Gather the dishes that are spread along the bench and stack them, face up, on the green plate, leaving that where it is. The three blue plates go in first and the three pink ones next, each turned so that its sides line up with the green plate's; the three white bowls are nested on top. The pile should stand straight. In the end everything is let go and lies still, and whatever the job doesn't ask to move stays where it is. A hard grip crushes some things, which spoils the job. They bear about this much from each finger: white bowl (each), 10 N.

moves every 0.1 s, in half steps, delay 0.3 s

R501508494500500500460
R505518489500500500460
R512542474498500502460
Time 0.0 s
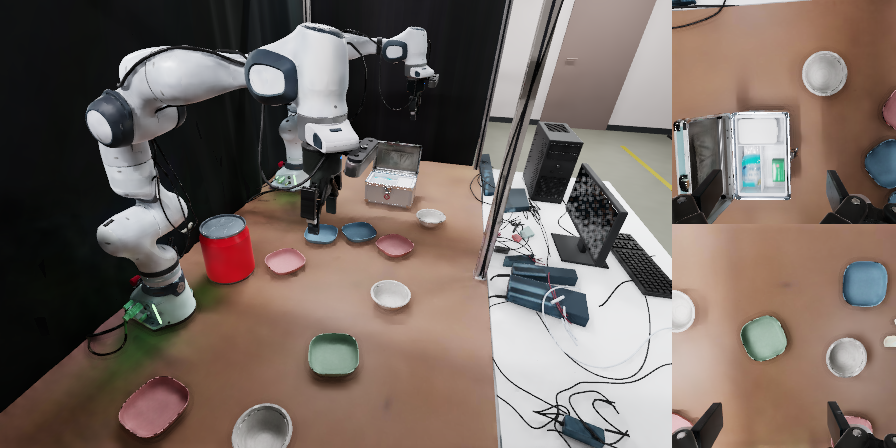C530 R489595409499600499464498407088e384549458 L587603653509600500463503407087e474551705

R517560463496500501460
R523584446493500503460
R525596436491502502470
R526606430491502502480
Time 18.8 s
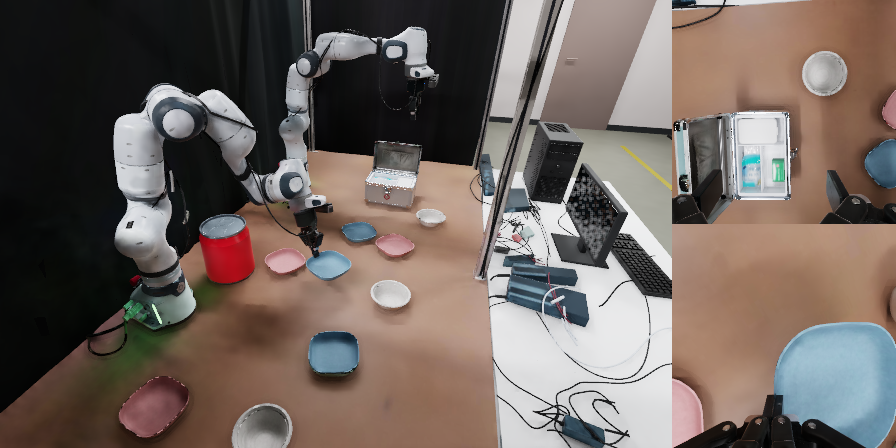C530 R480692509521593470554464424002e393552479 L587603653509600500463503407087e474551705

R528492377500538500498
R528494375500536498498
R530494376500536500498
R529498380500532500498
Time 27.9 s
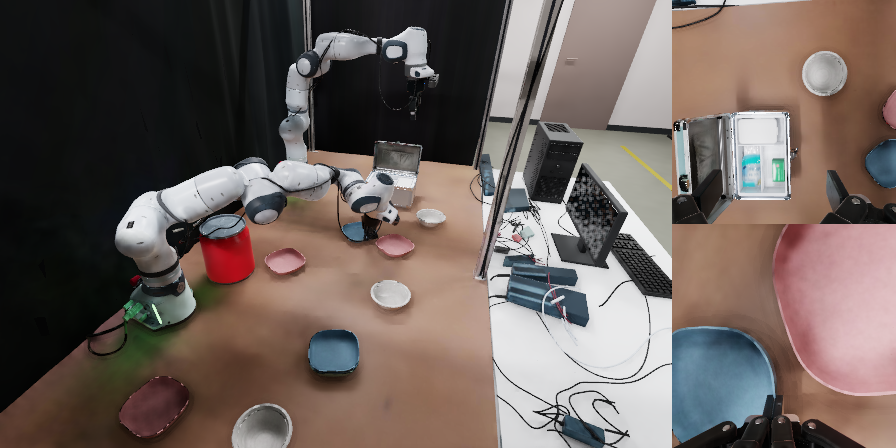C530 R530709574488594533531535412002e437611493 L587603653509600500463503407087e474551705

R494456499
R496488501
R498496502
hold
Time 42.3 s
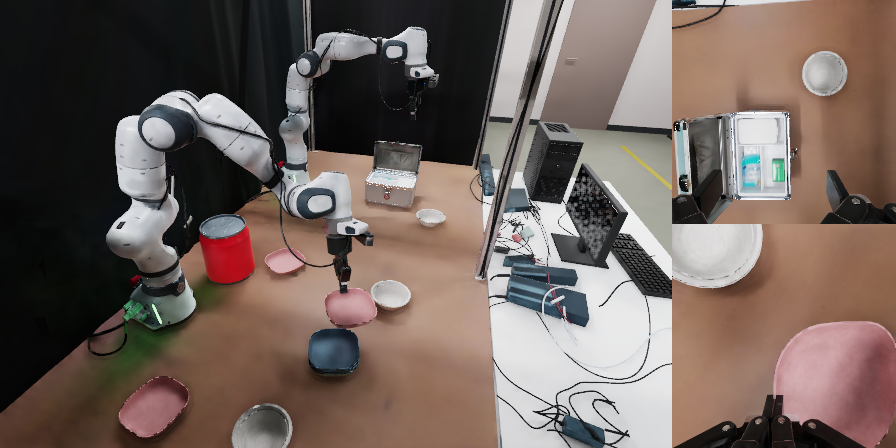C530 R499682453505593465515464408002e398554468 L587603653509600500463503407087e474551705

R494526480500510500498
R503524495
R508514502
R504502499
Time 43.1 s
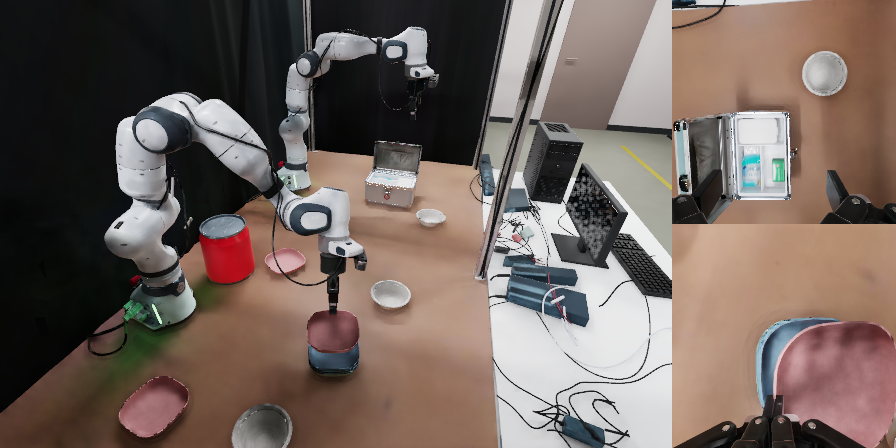C530 R494688442499593464500464407002e399555466 L587603653509600500463503407087e474551705

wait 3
R500510498
R500520498
R500538498
R502548498498500500498
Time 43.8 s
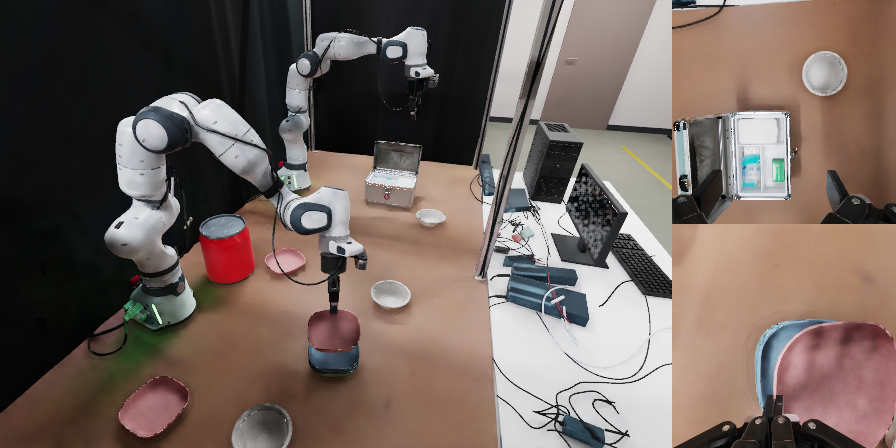C530 R494688442499593464500464407002e400555465 L587603653509600500463503407087e474551705

R502548498
R502542500
R502530498
R502524498
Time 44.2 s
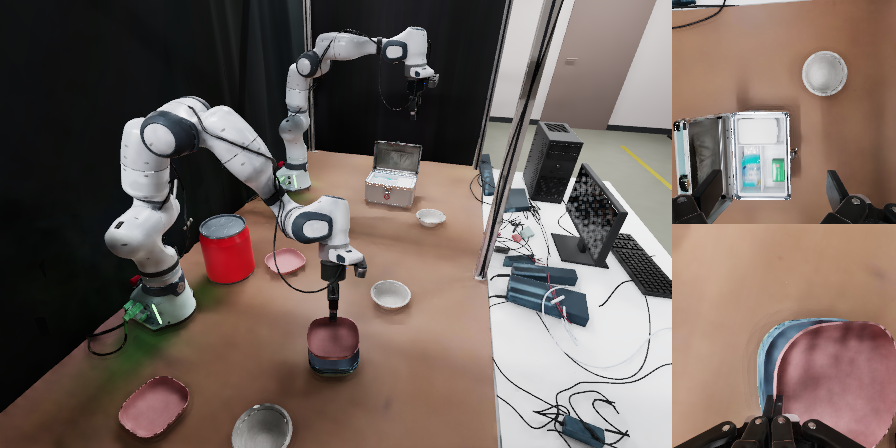C530 R493697442498593463500463407002e404558465 L587603653509600500463503407087e474551705

R502516500
R502510500
hold
hold
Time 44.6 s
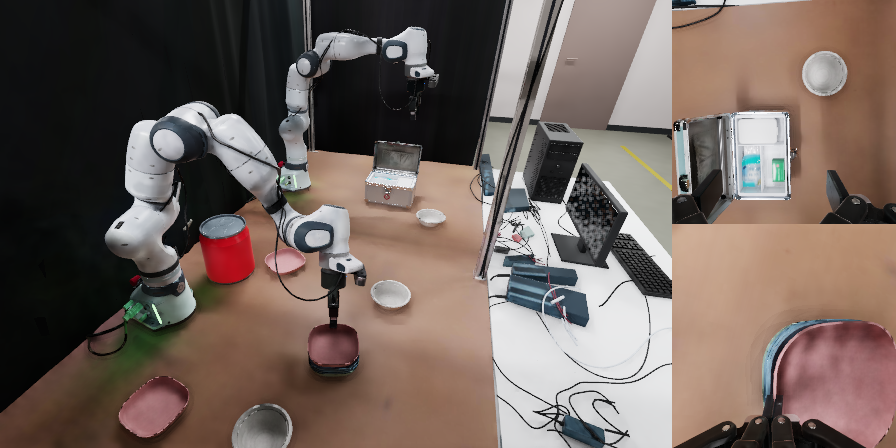C530 R494703442499593463500463407002e408560465 L587603653509600500463503407087e474551705

hold
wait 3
R500500500500500502514
R500500500500500502512
R500500502500500502510
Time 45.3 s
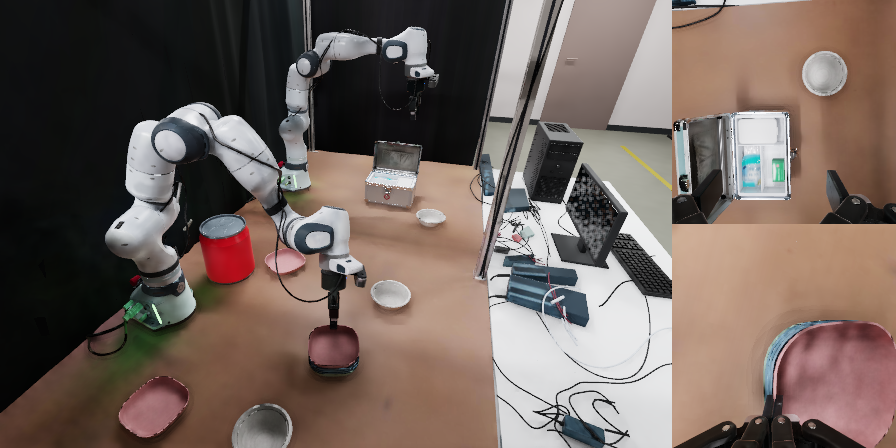C530 R494703442499593463500463407002e408561465 L587603653509600500463503407087e474551705

hold
R499490504
R499478506
R490464526502498500500
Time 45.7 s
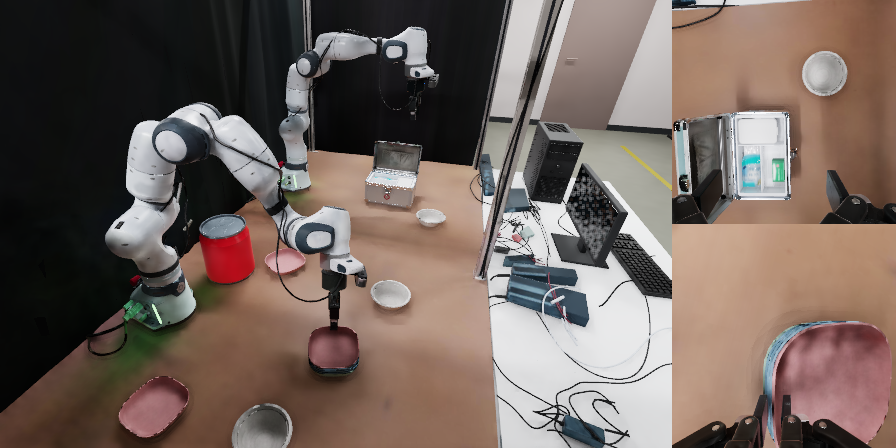C530 R494703442498593463501463407014e408560465 L587603653509600500463503407087e474551705

R481458547504496501500
R463464582512488501500
R454470602520482501500
R445482617530474503500
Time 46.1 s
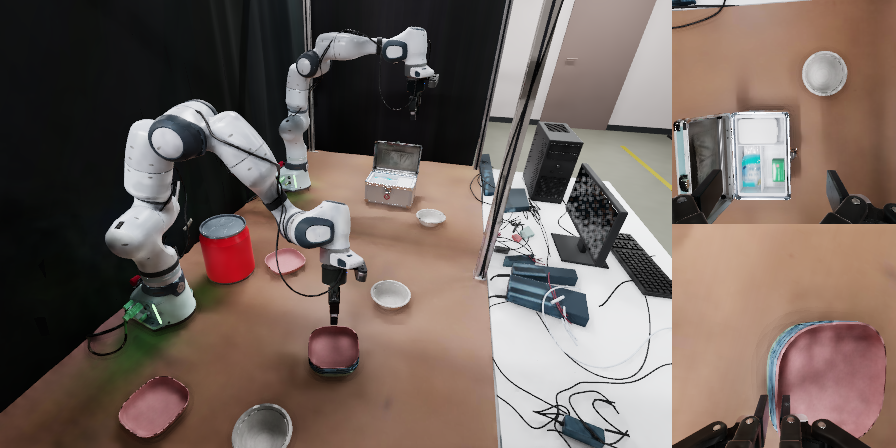C530 R493698447499593464502464407014e403557466 L587603653509600500463503407087e474551705

R445486617534468504500
R447492617539466509500
R446492619541464511500
R447494623540462515500
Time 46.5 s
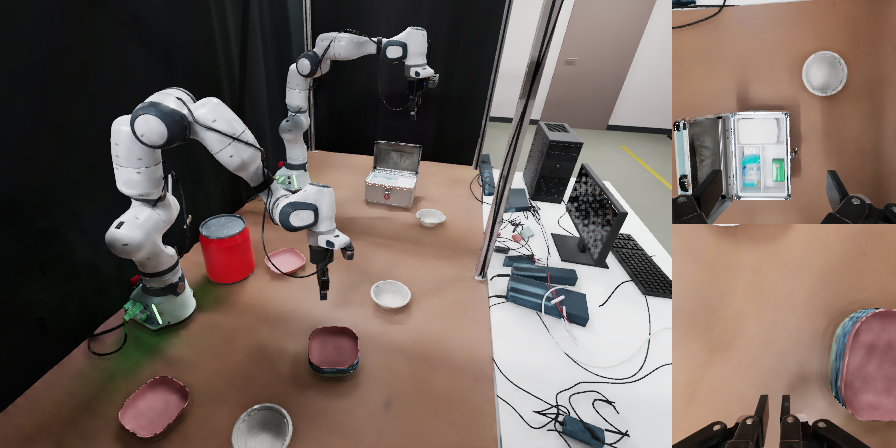C530 R483693470502598482520482404014e393552469 L587603653509600500463503407087e474551705

R446494621538462515500
R444498619535464518500
R447500615533468518500
R456506605523476515500
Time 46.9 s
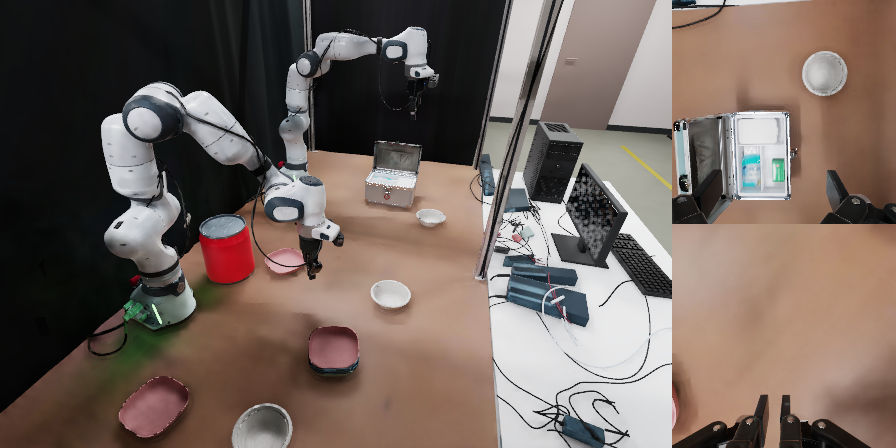C530 R472692496493599509547511412014e388550472 L587603653509600500463503407087e474551705

R465512592518482512500
R473520566510486509500
R481522549509492506500
R491524521
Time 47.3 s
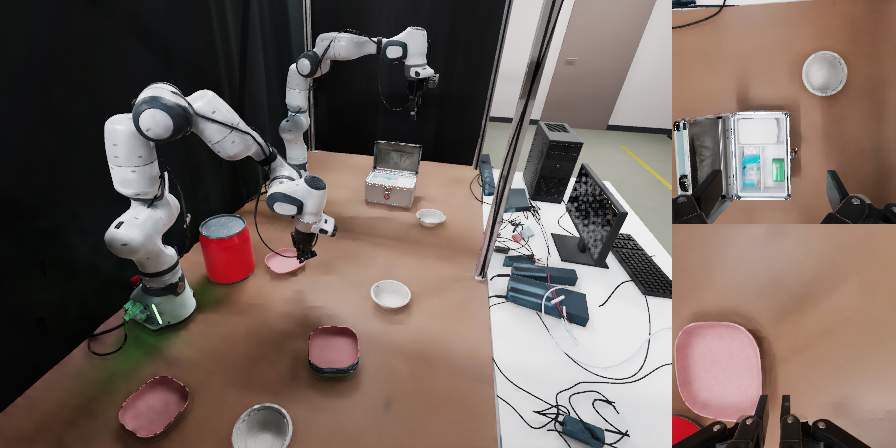C530 R461694519478594525561533428014e392551474 L587603653509600500463503407087e474551705

R496520509
R500510500
hold
hold
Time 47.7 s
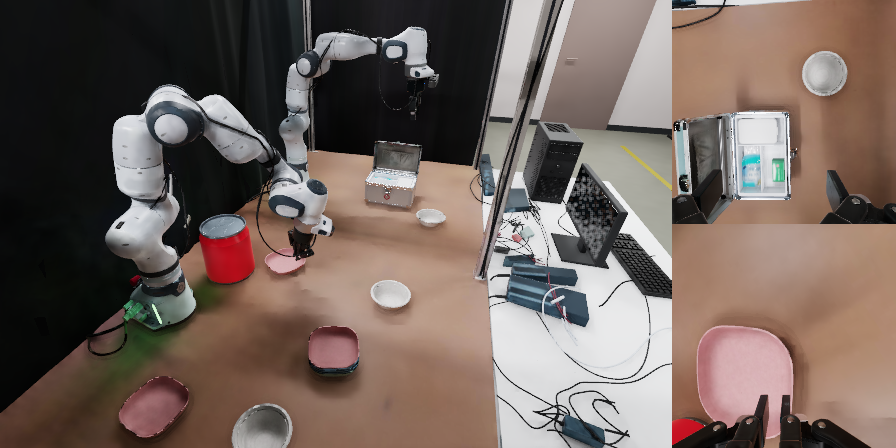C530 R459698523476593527562536430014e395553475 L587603653509600500463503407087e474551705

hold
R498508500500500500510
R495516497500502500510
R491536494500508500508
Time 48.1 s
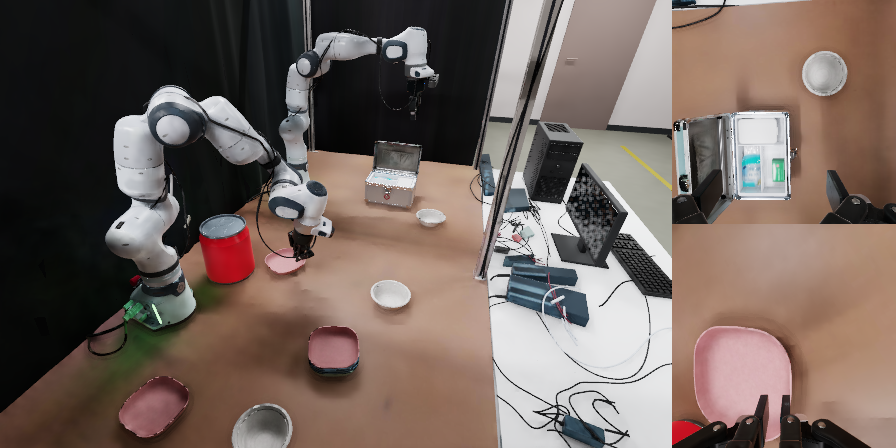C530 R459698523476593527562536430014e396553475 L587603653509600500463503407087e474551705

R489550495500512498500
R492548498500508498500
R495538505
R499520506
